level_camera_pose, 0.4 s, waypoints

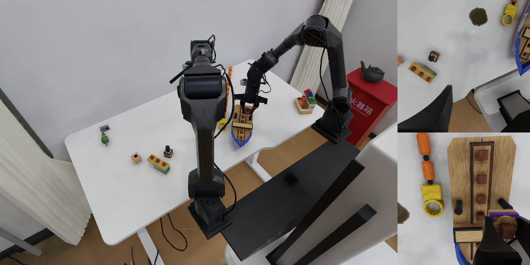R 223 812 812, 0 100 0, 98 0 -20, 30. L 8 621 676, 1 100 9, 99 -2 14, 115. Camera 932, 0 77 64, 100 0 0
R556703453500600500598500480030 L502655419501600509599498514115

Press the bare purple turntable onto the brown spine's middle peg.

R552706450500600500598500481000 L502655419500600509599498514115
